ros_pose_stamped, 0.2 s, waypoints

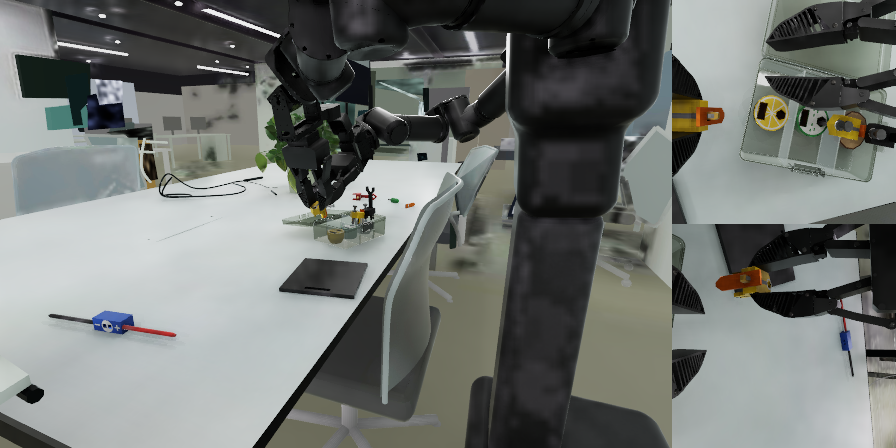R 471 28 106, 14 83 -54, 98 -18 -1, 27. L 437 116 116, -3 -32 -95, -99 14 -2, 24. Camera 89 833 297, 38 -89 -28, -92 -39 -1
right_pose: {position: {x: 0.4706, y: 0.0279, z: 0.1059}, orientation: {x: -0.676, y: -0.561, z: -0.363, w: 0.311}}
right_gripper: {position: 0.0269}
left_pose: {position: {x: 0.4368, y: 0.1161, z: 0.1160}, orientation: {x: 0.645, y: -0.747, z: 0.113, w: 0.117}}
left_gripper: {position: 0.0238}

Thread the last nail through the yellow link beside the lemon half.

right_pose: {position: {x: 0.4843, y: -0.0205, z: 0.1067}, orientation: {x: -0.709, y: -0.529, z: -0.367, w: 0.287}}
right_gripper: {position: 0.0271}
left_pose: {position: {x: 0.4314, y: 0.0782, z: 0.1210}, orientation: {x: 0.619, y: -0.778, z: 0.073, w: 0.079}}
left_gripper: {position: 0.0115}
